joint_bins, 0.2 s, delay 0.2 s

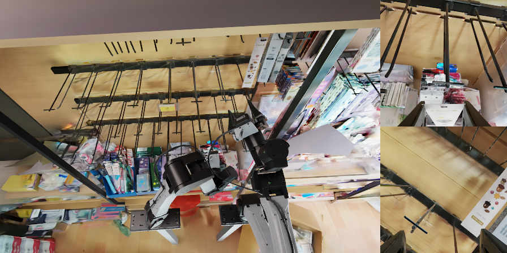R joints 2 29 42 1 -14 -35, 241 -141 917, 93 28 24, 8 -80 60, 67. L joints -67 116 37 31 -55 -52, 264 -87 496, 90 -4 -43, 3 -99 16, 33. Camera -159 31 1420, 56 -1 -83, -6 -100 -2

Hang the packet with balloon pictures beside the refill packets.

128 124 123 127 124 117 176 129 102 117 124 134 125 74
